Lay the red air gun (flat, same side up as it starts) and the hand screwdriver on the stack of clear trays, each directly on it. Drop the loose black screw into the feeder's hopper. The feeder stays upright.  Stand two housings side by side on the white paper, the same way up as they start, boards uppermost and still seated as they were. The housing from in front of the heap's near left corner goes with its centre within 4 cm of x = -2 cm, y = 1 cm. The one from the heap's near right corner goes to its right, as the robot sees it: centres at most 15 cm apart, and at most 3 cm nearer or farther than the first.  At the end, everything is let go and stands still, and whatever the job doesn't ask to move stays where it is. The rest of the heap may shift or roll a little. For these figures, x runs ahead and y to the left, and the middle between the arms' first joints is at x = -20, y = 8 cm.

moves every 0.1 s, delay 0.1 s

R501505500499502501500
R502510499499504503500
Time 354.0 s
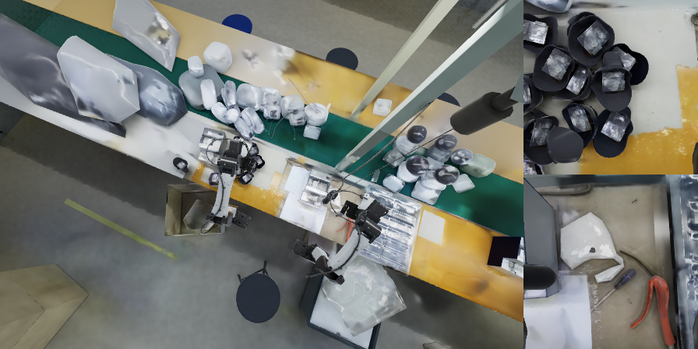C575 R617761281518589541591501458098 L479761344522588542591498458098

R505525498497511507487
R508537498496517510487
R512549496494524513479
R515557494493529515485
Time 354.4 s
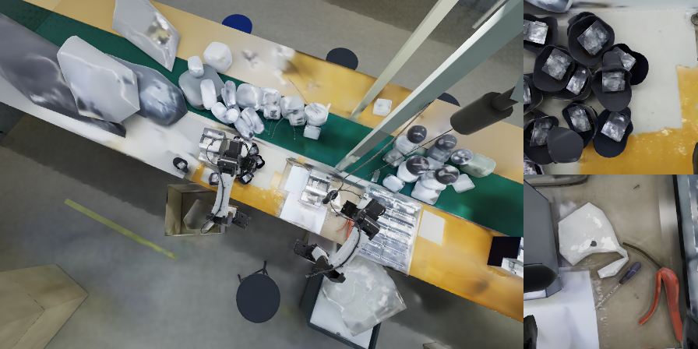C575 R618769281515592537587506451082 L479761344522588542591498458098

R517562493492533517479
R516563492492534517486
R516563492492535517479
R515562492491535517485
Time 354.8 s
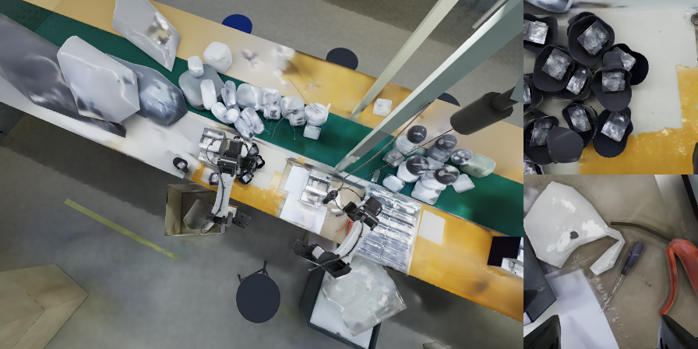C575 R622790280507597524567513427054 L479761344522588542591498458098

R513556492492532516483
R511550493493529514489
R508535495496523510491
R505524497497517507500
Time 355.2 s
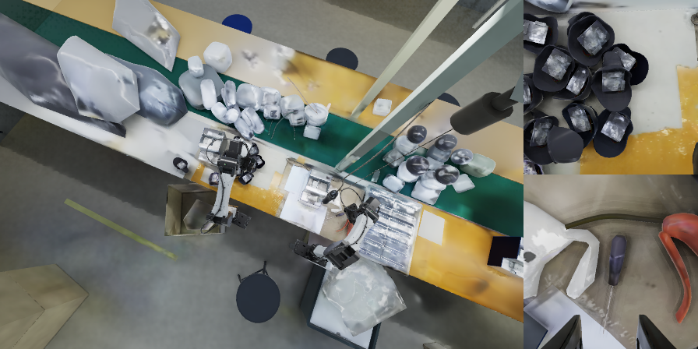C575 R627808278498599512541512410032 L479761344522588542591498458098

R502512498499511504500
R501506499501507503500
R501504499501505502500
R501503499501504502500
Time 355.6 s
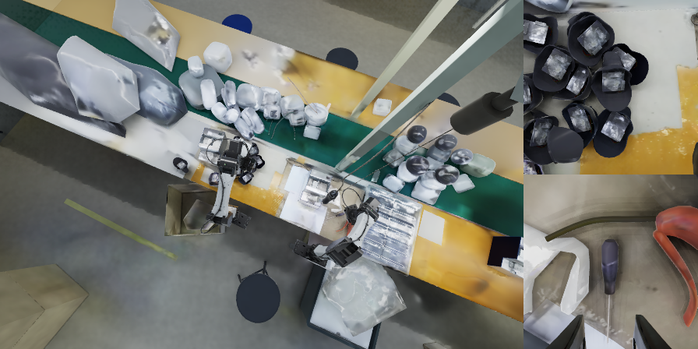C575 R628812277496599510532511406030 L479761344522588542591498458098

R500503499501503502500
R500503499501503502500
R500503500
hold
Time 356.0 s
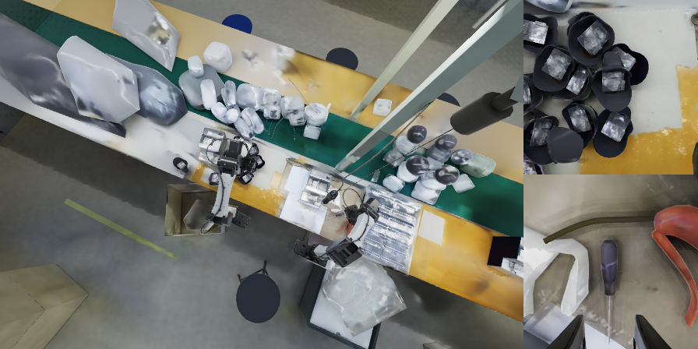C575 R628812277495599511530512405030 L479761344522588542591498458098

hold
hold
hold
hold
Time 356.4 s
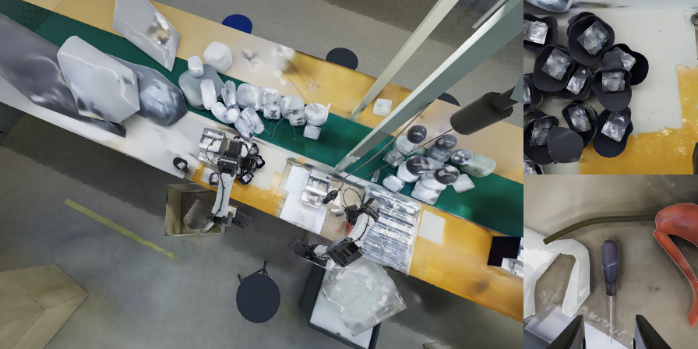C575 R628813277494599511529513405030 L479761344522588542591498458098

R495508501499498500500
R489517503499497501500
R485530502498497502500
R484539502497497502500
R488535503498498502500
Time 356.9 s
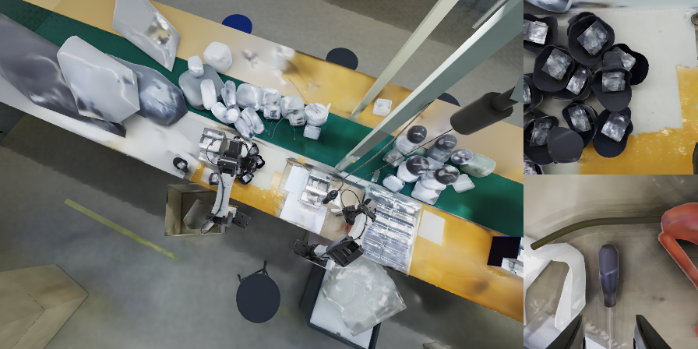C575 R626820277494599511529513405030 L479761344522588542591498458098

R492527505
R498518506500499499500
R499515506
R499512503500499499500
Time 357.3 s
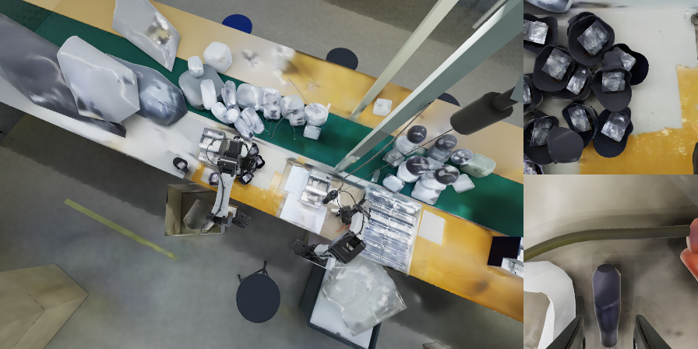C575 R625830278493599511529512405030 L479761344522588542591498458098

R501509502500500499500
R500505501
R500502501
R498500501
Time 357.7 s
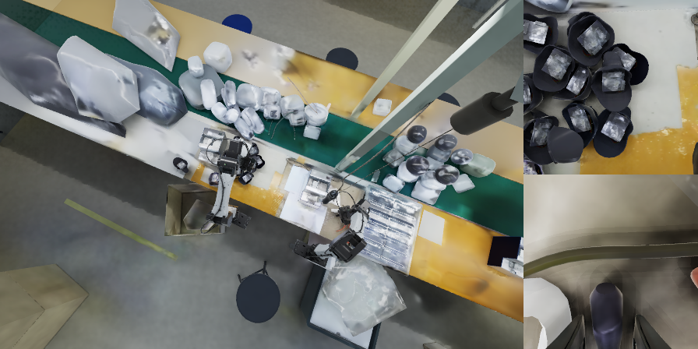C575 R626832278494599511528513405030 L479761344522588542591498458098

hold
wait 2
R499500501500499499471
R500500500500500499471
R500500500500500500488
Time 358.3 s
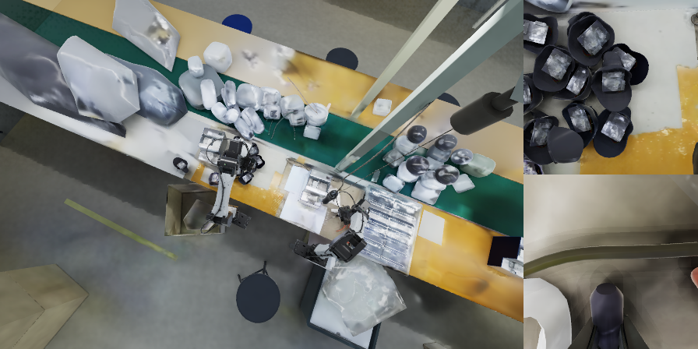C575 R626833278494599511528513405013 L479761344522588542591498458098

R499500500500499500488
R499499501500499500488
R502486505502499498490
R505474510503498496490
R513450509504496494490
R523428508506494492490
R542422499505486490490
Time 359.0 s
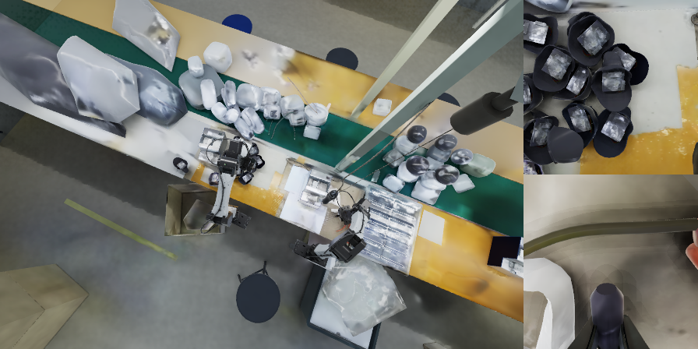C575 R625827278491599509529511405013 L479761344522588542591498458098

R555429487502479490490
R564458471498470491490
R567486462494462493490
R562505459491459495490
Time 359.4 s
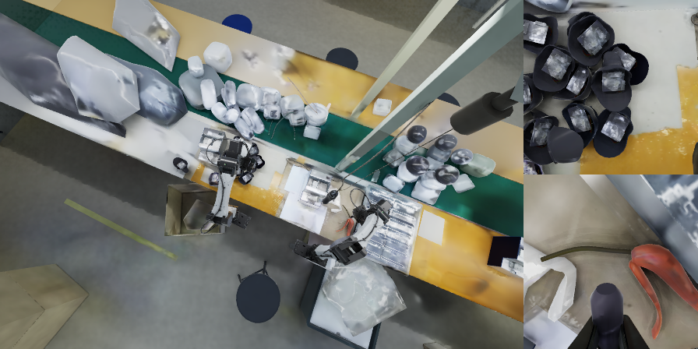C575 R640807274496599510545511411013 L479761344522588542591498458098

R558508461491458496490
R544512474495467496490
R531517482497477496490
R517516490498486497490
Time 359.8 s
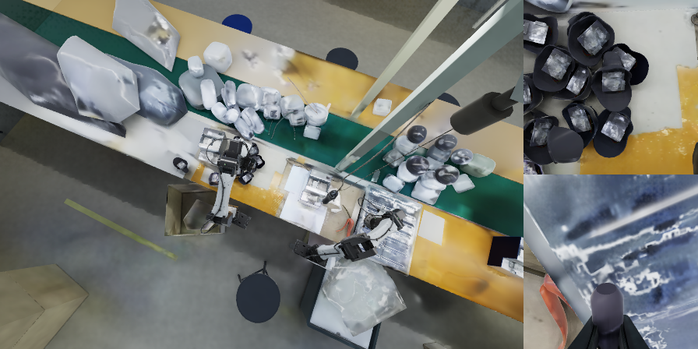C575 R655813264495600501571505430013 L479761344522588542591498458098

R509513493498492499490
R503509492498496500490
R503505493
R503503493
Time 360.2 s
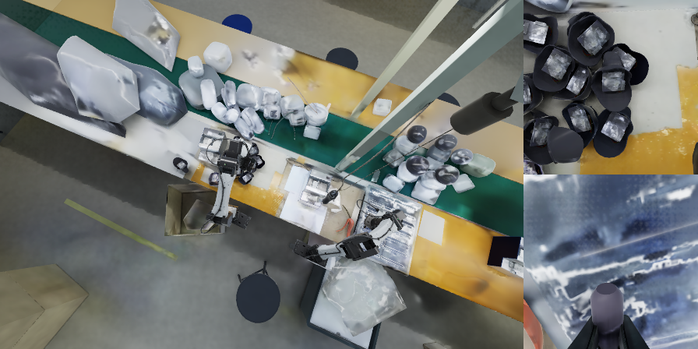C575 R657817263497600501577503436013 L479761344522588542591498458098

R504501493
R504501493
R504501493
R503501494
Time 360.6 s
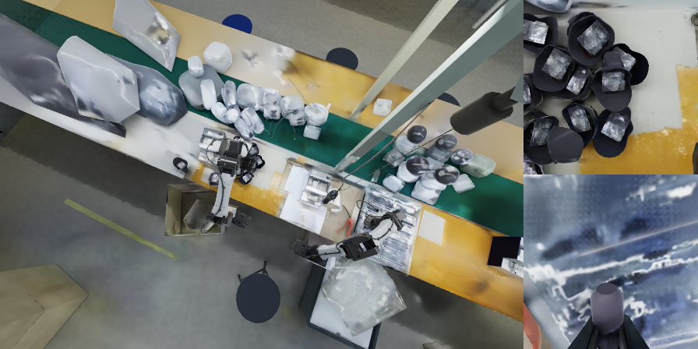C575 R658817263497600500577503437013 L479761344522588542591498458098

R502501497
hold
hold
hold
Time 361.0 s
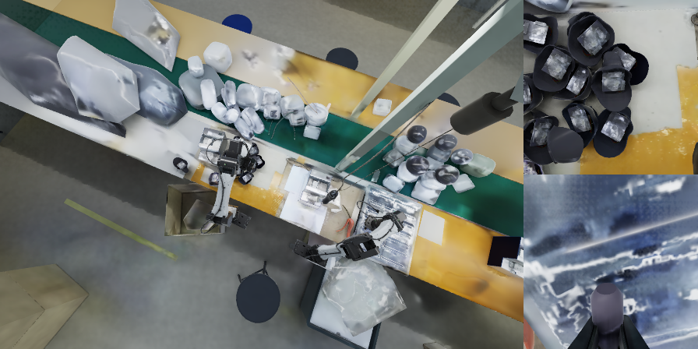C575 R658817262497600500578502437013 L479761344522588542591498458098

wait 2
R500500500500500501517
R501500500500500501517
R503494501501500499513
R506487503
R507478503502500496500
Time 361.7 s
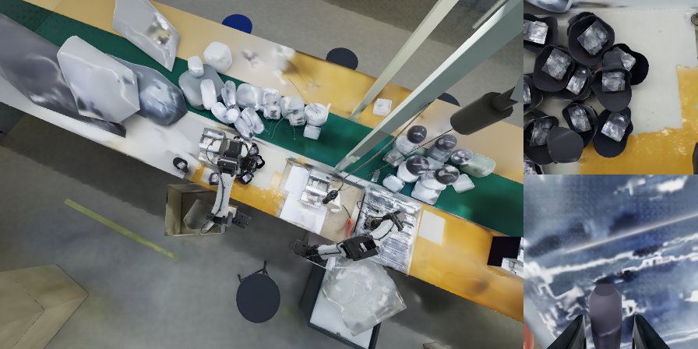C575 R658817262496600499578502437029 L479761344522588542591498458098

R508470504503500495500
R497463505503500495500
R488456507504499495500
R460467504506501493500
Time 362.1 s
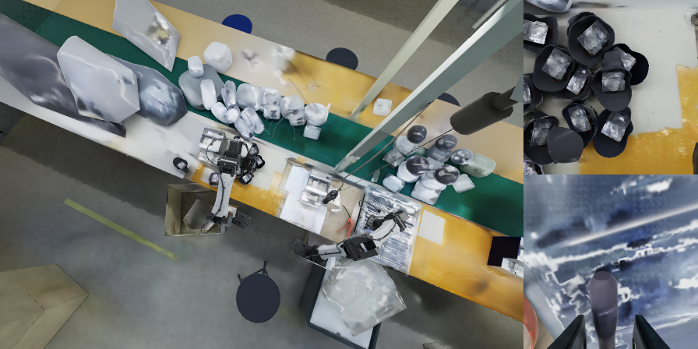C575 R658813261495600499578503437029 L479761344522588542591498458098

R437479501509503490500
R427495500509504492494
R435505501509505494494
R458512504508505497500
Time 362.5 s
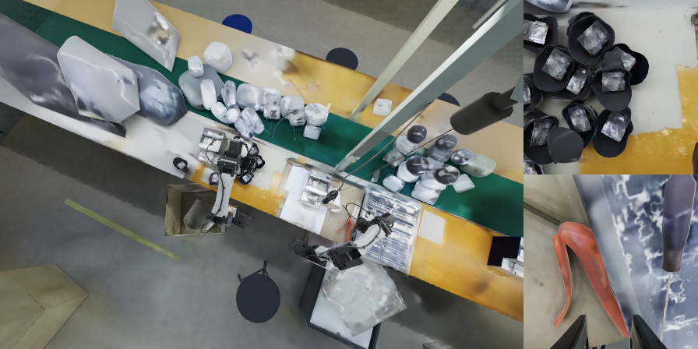C575 R640810258504600504577499437025 L479761344522588542591498458098

R472513506506504499500
R485506507505503500500
R489499507504502500500
R494494508505501499500
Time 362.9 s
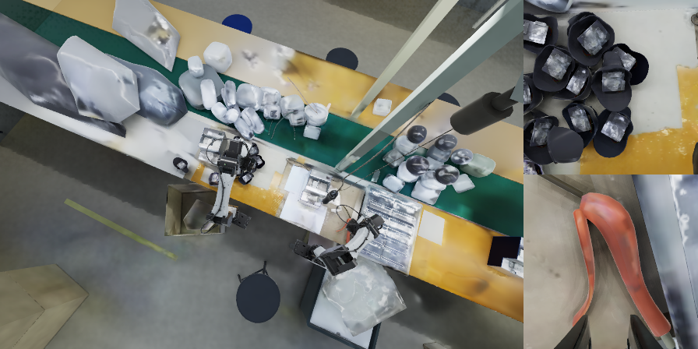C575 R633815258505600505575500434023 L479761344522588542591498458098

R495493508505500498500
R494493508504500498500
R494493508504500499500
R495494506504500499500
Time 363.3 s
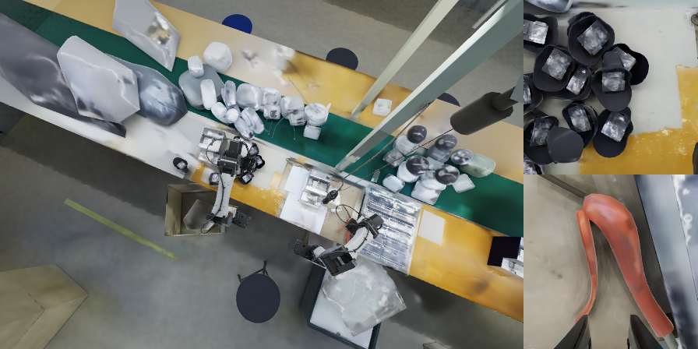C575 R632814258506600507575500434023 L479761344522588542591498458098

R497497504
R498499502
hold
hold
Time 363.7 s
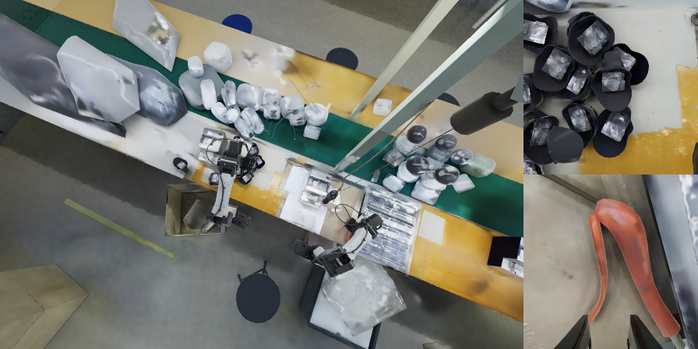C575 R631813260506599510575502433023 L479761344522588542591498458098

hold
R498510500498500502500
R496519500497500503500
R493532499497499504500
R491543497496500505500
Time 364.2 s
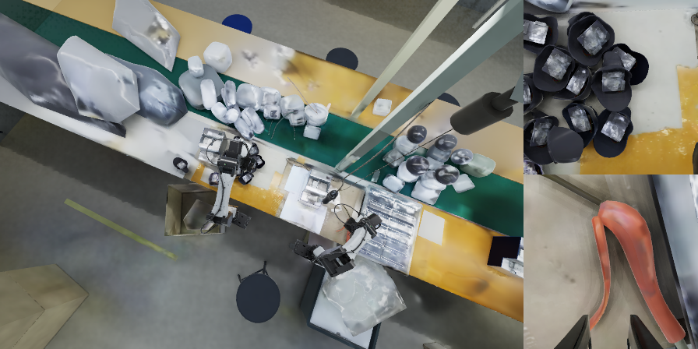C575 R631816260507599510575502434023 L479761344522588542591498458098

R493538497496500505500
R496528497497500503500
R500521498
R499520498
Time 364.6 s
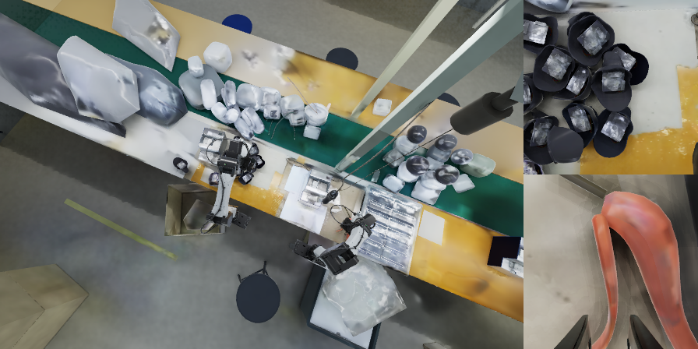C575 R630826260505599509575502434023 L479761344522588542591498458098

R499520497498501502500
R499519497
R501514498499500501500
R502510499499500500500
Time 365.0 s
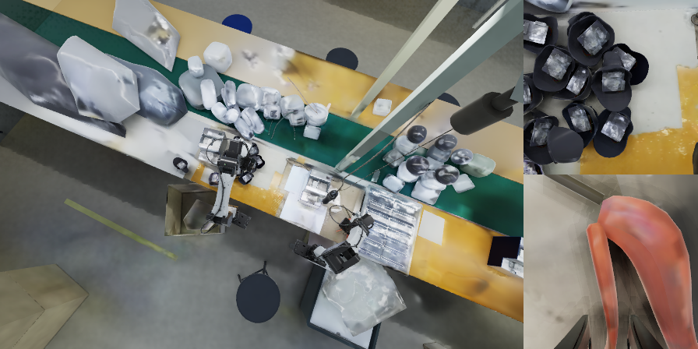C575 R630831261506599510575502434023 L479761344522588542591498458098

R501507499
R499506498
R499506497
R499506497
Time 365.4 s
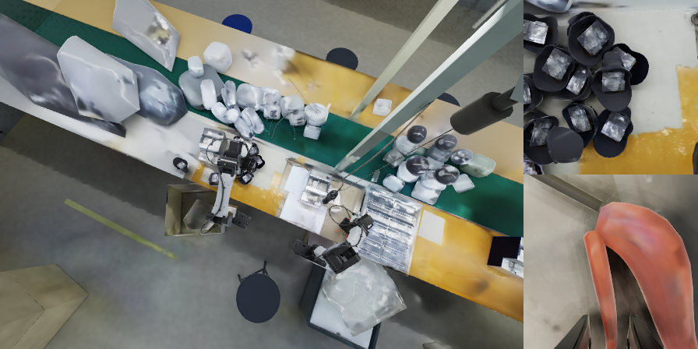C575 R630831261507599511575502434023 L479761344522588542591498458098

R499506497
R499506497
R500505498
R500503498
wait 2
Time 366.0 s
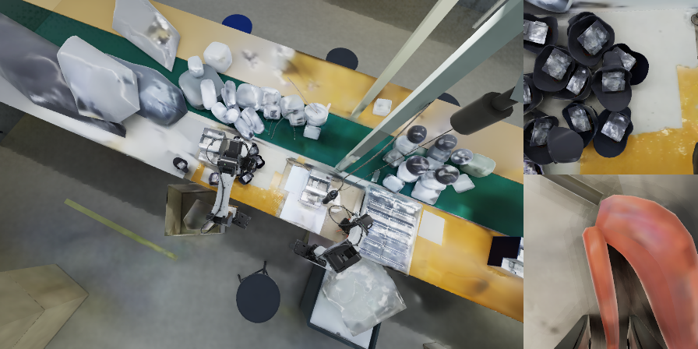C575 R630833261506599510575502434023 L479761344522588542591498458098

hold
R502500498500500500492
R503500498500500500492
R502500499500500500481
R502499499500500499484
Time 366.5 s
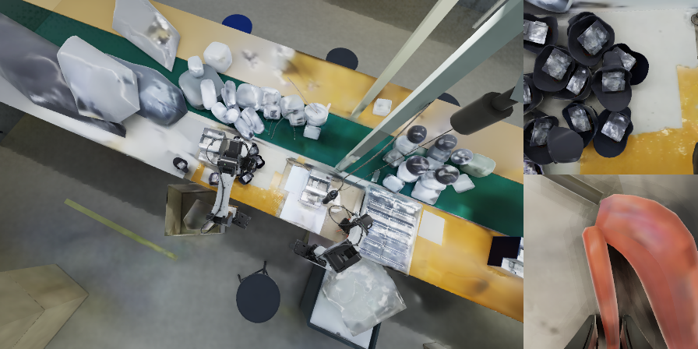C575 R630833261506599510575502434012 L479761344522588542591498458098

R502499499500500500494
R502499499500500500494
R502499499500500500494
R501488504502499498494
R501477509503499496494
R501457512504499495494
R504438516506500492494
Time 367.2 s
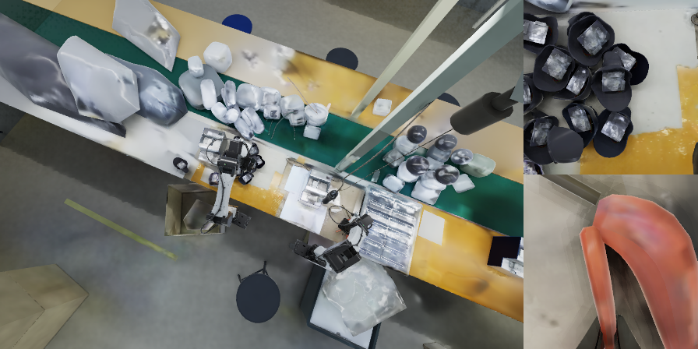C575 R628831260504600508575502434007 L479761344522588542591498458098

R515418514507502490494
R522408508507504491494
R544436496504504494494
R563468484501504498494
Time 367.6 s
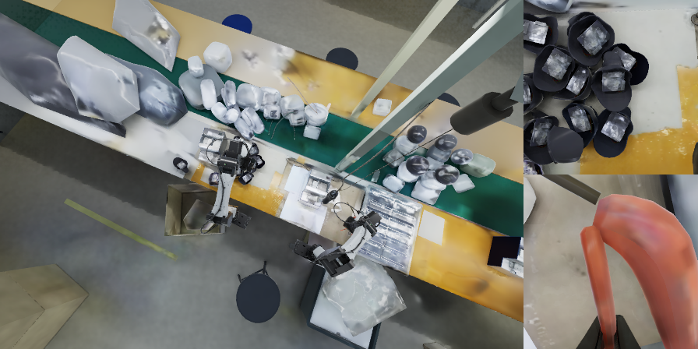C575 R631809261507599510575502433007 L479761344522588542591498458098

R570494479499500501494
R568503481499495502494
R569497486501493500494
R570493488503492498494
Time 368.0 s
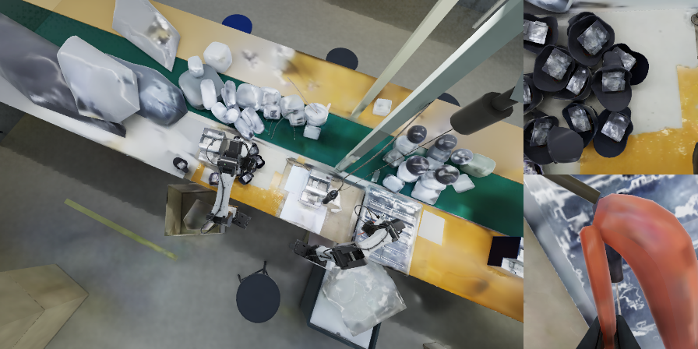C575 R654807254505600507571502429007 L479761344522588542591498458098

R562502489503493498494
R553511490503495498494
R536518493502496498494
R525521495502497498494
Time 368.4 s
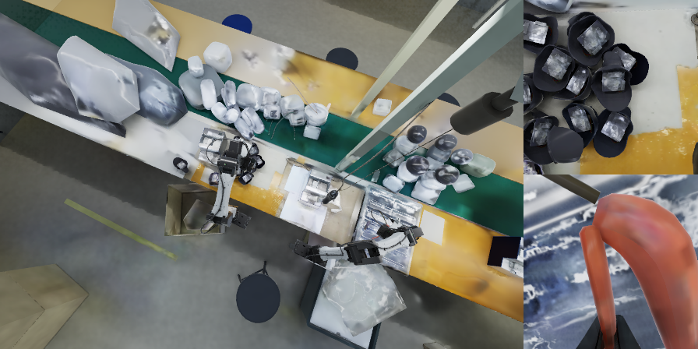C575 R674812250504600508573502432007 L479761344522588542591498458098

R515513499503497498494
R508509500503498499494
R503504501
R501502502
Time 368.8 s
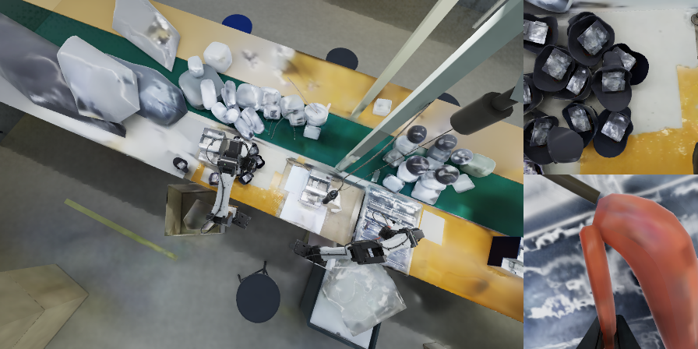C575 R679817249506599508575501434007 L479761344522588542591498458098

R499502501
R499502501
R499502501
R499502501
hold
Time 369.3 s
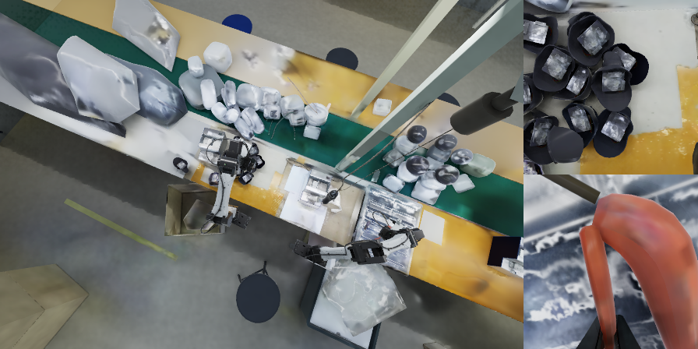C575 R679817249506599509575502434007 L479761344522588542591498458098

hold
hold
R499501500500500500517
R499501500500500500517
R502492501501500498513
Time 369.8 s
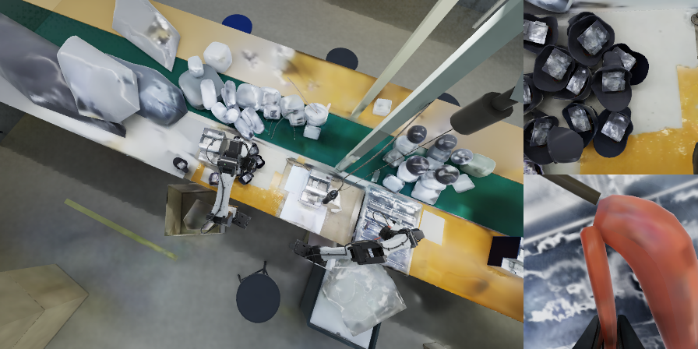C575 R679817249506599511575503434016 L479761344522588542591498458098

R505482499500500496500
R505476499500500496500
R506469500499500495500
R506459507500502495500
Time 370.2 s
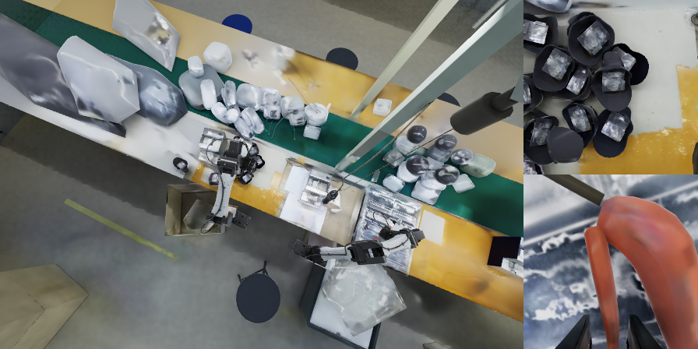C575 R678816249505599511575504434023 L479761344522588542591498458098

R503453514500504495500
R490462533500511496500
R478475550499517497500
R468485563499523497500
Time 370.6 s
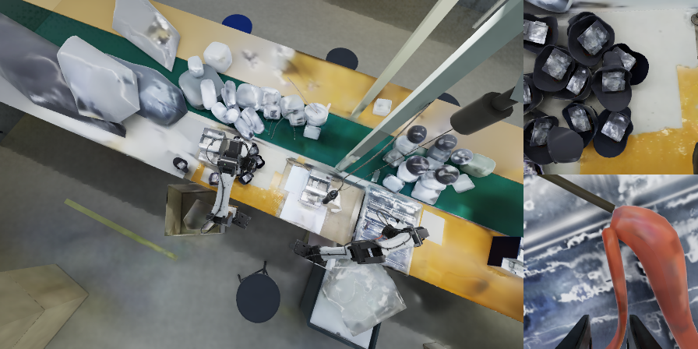C575 R677809254504599511572505431023 L479761344522588542591498458098

R465489562498528497500
R467490560498532496500
R469490560498533495500
R468490562499533494500
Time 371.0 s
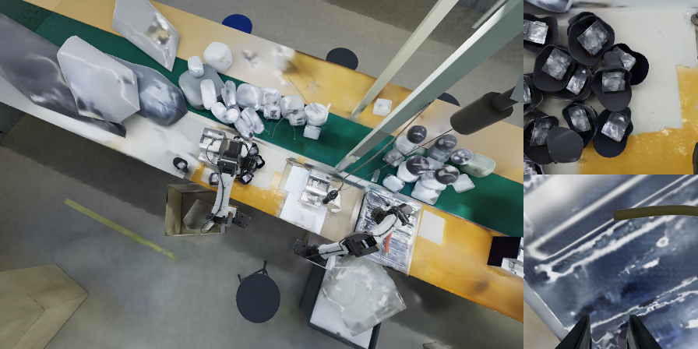C575 R664811276504600509558505418023 L479761344522588542591498458098

R469492563499533494500
R473498565499533494500
R477504566499532494500
R484513558498528495496
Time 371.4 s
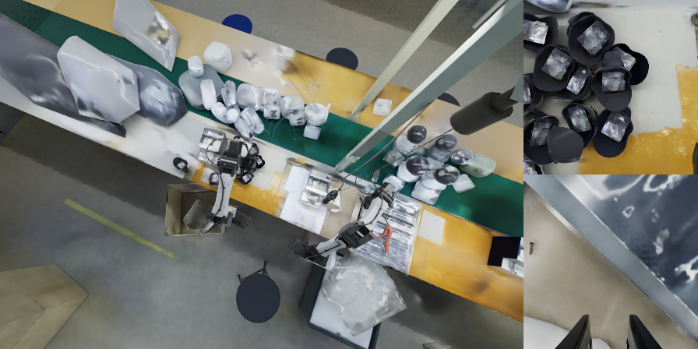C575 R652812298507600506536503407023 L479761344522588542591498458098

R492518550499524494500
R500513534499518494500
R503507523499513494500
R506496515500508493500
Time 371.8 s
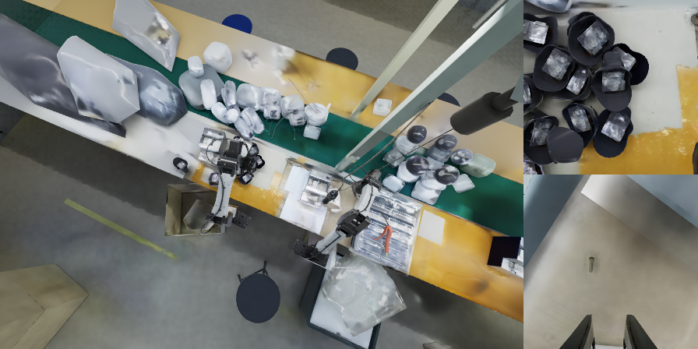C575 R647821312507600502518501402019 L479761344522588542591498458098

R505491510500505493500
R504489508500503493500
R504490507500502494500
R503490507500502494500
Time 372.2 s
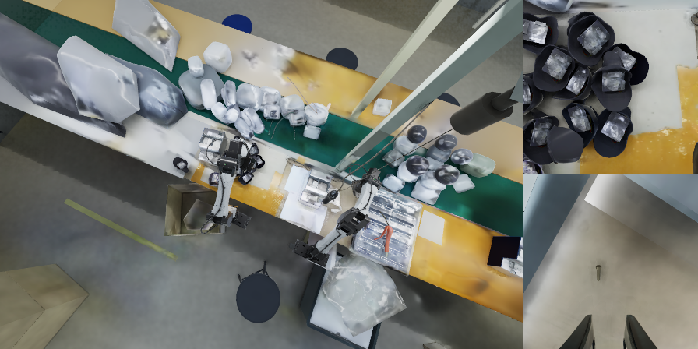C575 R648822313508600502513501401019 L479761344522588542591498458098

R503490507500501494500
R502492506500501495500
R502495503499501497500
R502497500
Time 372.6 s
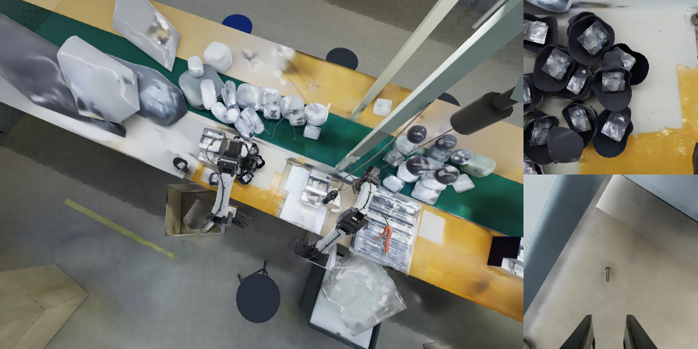C575 R648819315512599502513501401019 L479761344522588542591498458098

hold
R500502499
R499502499
R499502499
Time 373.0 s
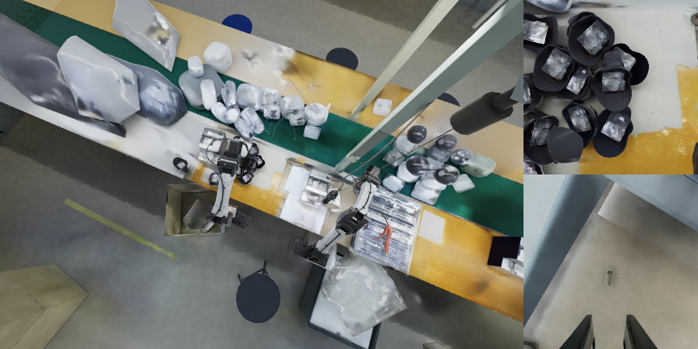C575 R649819316514599502512500401019 L479761344522588542591498458098

hold
hold
R494507495
R489514491499499501500
R494531485497501503500
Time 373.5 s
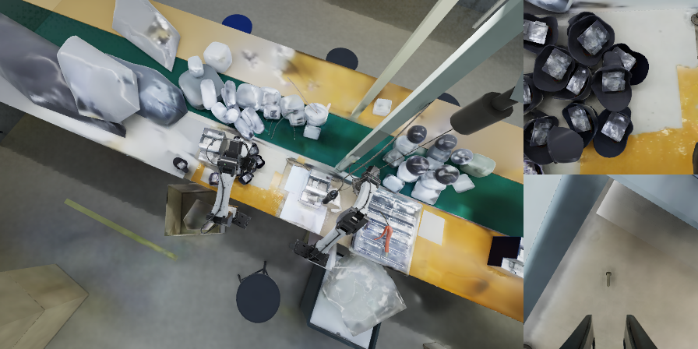C575 R648821315513599501512499401019 L479761344522588542591498458098

R503536485498502502500
R508527494
R506523496500501500500
R504516501501500500500
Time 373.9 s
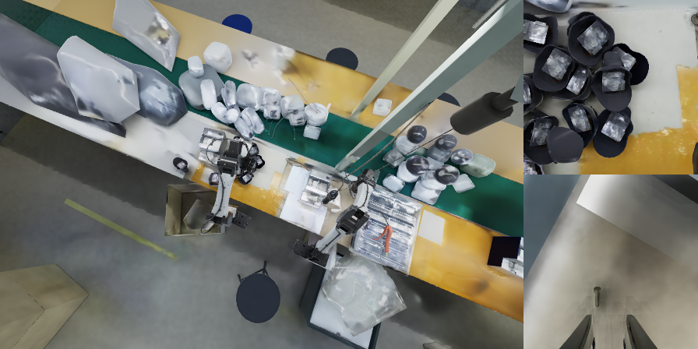C575 R648831314513599500512498401019 L479761344522588542591498458098

R502511504502499499500
R500508501
R499507498
R498508495
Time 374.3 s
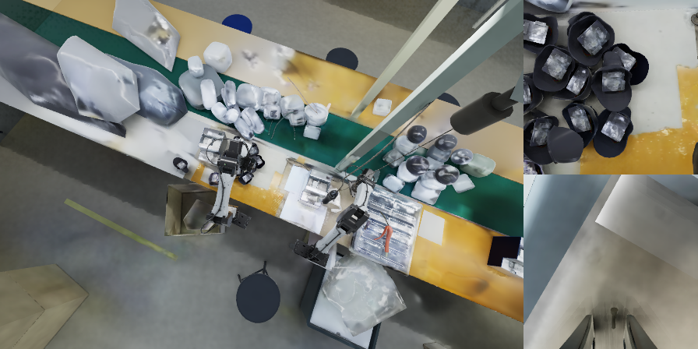C575 R649833316515599503512501401019 L479761344522588542591498458098

R498507495
R498507495
R498507495
R498506495
R498506495
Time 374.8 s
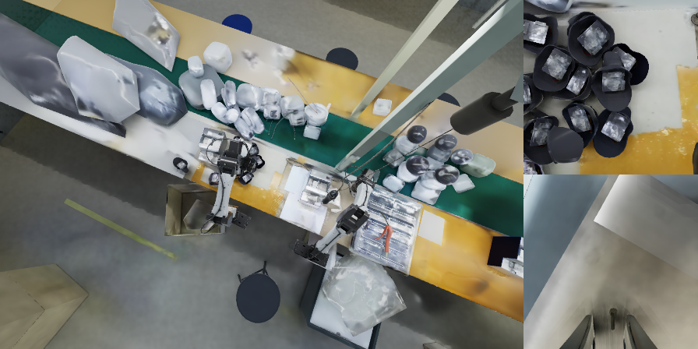C575 R649833316515599503512501401019 L479761344522588542591498458098

R497506496
R497506496
R497506496
R497506496
R497506496
R497506496
R497506496
R497506496
R498504497498499502495
R498502498498499502495
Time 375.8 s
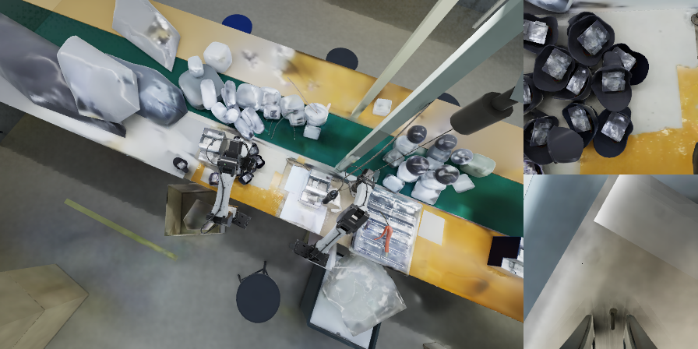C575 R649833316515599503512501401018 L479761344522588542591498458098

R498502498498499502483
R500502500499499501485
R500502500
hold
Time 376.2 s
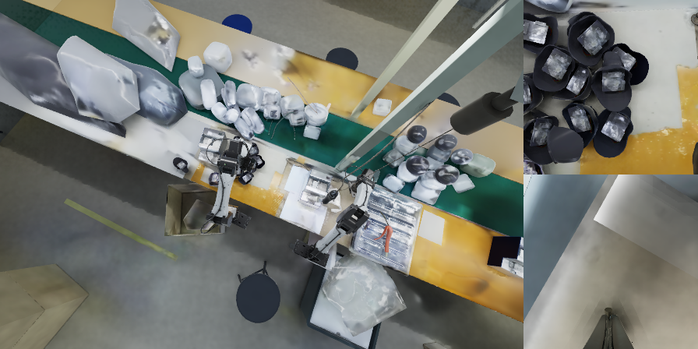C575 R649833316515599503512501401002 L479761344522588542591498458098

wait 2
R501491502500499500499
R502481503502499499499
R500469499502500499499
R498458495502500499499
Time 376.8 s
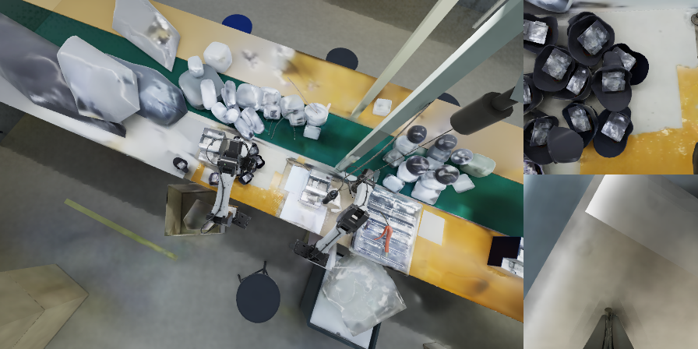C575 R648832315512599500512498401002 L479761344522588542591498458098

R501460499504500498499
R506463505507500495499
R508465508508500494499
R507466508508501495499
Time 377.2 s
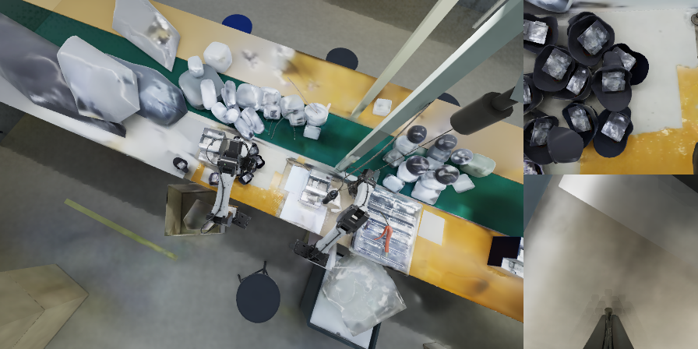C575 R646831312509599495513494401002 L479761344522588542591498458098

R507466508508501495499
R508467508508501495499
R507471507507501495499
R504480504505501497499
